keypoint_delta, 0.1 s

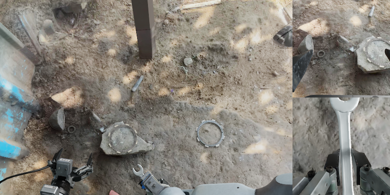R 20 1197 5, -19 96 19, 71 0 70, 16. L -237 992 117, 12 60 79, 99 0 -15, 101. Camera 1222, 0 96 30, 100 0 0

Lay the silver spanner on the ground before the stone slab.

R500511499511499512487499489
